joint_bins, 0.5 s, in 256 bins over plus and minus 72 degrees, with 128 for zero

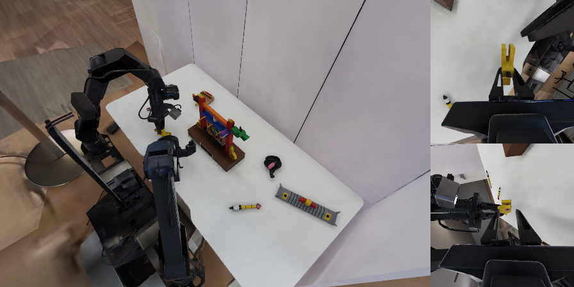R joints 58 135 -42 -68 4 94, 258 104 78, 43 80 -43, -28 -34 -90, 35. L joints -17 122 -69 44 -25 43, 259 181 71, -26 -34 -90, -80 -44 40, 21. Camera 30 -471 900, 37 43 -82, 76 -65 0

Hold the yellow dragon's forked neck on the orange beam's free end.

130 130 122 134 128 126 94 128 128 128 128 128 128 0
